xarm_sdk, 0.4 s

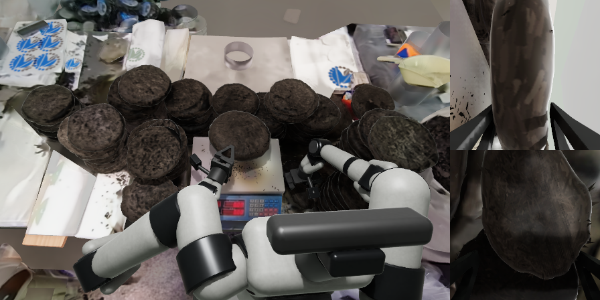R 352 -246 31, -16 -10 -98, -12 99 -8, 90. L 390 70 271, 87 -47 -10, 9 -5 99, 50. Camera -62 157 1079, 50 -7 -87, -6 -100 5
right.set_servo_cartesian([351.8, -245.8, 30.6, -175.5, -9.9, -173.8])
right.set_gripper_position(845)
left.set_servo_cartesian([390.1, 69.7, 271.0, 95.9, 0.1, 61.6])
left.set_gripper_position(471)

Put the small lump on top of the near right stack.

right.set_servo_cartesian([343.2, -242.3, 21.7, -175.9, -9.5, -173.8])
right.set_gripper_position(850)
left.set_servo_cartesian([497.3, 75.2, 280.3, 95.1, 0.3, 63.6])
left.set_gripper_position(96)
